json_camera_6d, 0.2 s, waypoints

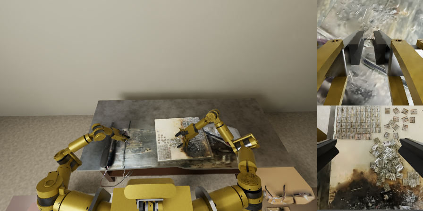R 146 296 1233, -53 59 61, -9 -76 65, 89. L -260 293 1340, 43 39 82, 50 65 -57, 15. Camera 1255, 1 -65 -76
{"right": {"position": [0.146, 0.296, 1.233], "rotation": [-0.841, -0.291, -0.456, -0.091, -0.755, 0.649], "gripper": 0.089}, "left": {"position": [-0.260, 0.293, 1.340], "rotation": [0.754, -0.651, -0.086, 0.500, 0.653, -0.569], "gripper": 0.015}}

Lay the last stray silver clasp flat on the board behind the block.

{"right": {"position": [0.146, 0.296, 1.233], "rotation": [-0.842, -0.290, -0.455, -0.090, -0.756, 0.649], "gripper": 0.091}, "left": {"position": [-0.258, 0.288, 1.337], "rotation": [0.750, -0.656, -0.087, 0.507, 0.655, -0.561], "gripper": 0.010}}
